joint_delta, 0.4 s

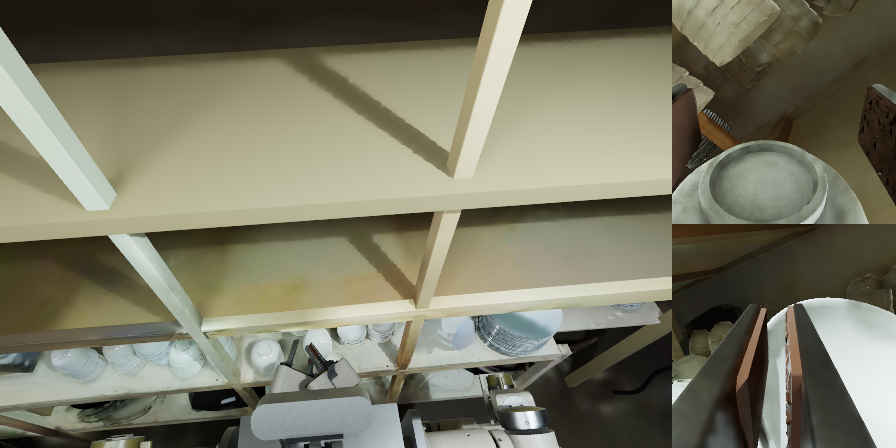R joints -75 71 -95 85 -57 -50, 344 44 239, 82 54 16, 57 -78 -28, 7. L joints 76 66 -106 -102 -73 -56, 377 70 163, 96 -26 0, 20 72 67, 67. Camera -61 -37 1289, 66 -3 -75, -7 -100 -3

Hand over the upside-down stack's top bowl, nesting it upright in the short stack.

R513477471555503448493 L508484493508501493499
